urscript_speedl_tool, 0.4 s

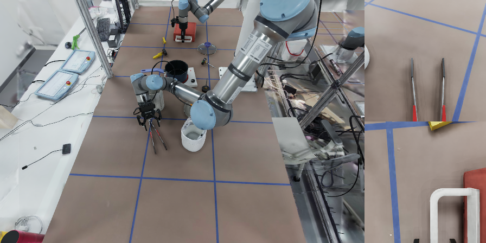R 6 970 1578, 0 100 0, 10 0 99, 40. L -181 952 619, 22 80 -56, -93 0 -37, 75. Camera 1017, 0 82 57, 100 0 0

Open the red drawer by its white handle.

speedl(in_tool([0.001, -0.001, 0.000, 0.00, 0.00, -0.01]), a=5) # right
rq_move(255) # right
speedl(in_tool([0.000, 0.000, 0.000, 0.00, 0.00, 0.00]), a=5) # left
rq_move(37) # left
